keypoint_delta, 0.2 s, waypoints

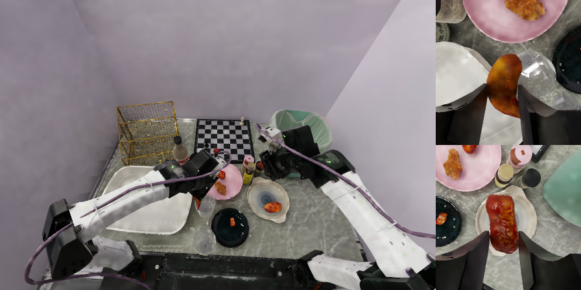R 202 560 354, -29 76 58, 81 -12 58, 35. L -51 651 320, 24 86 46, 74 15 -66, 37. Camera 809, 2 77 63, 100 -3 0

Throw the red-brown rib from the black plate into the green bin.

R522469519515502511511502500 L541498510506494505516495503
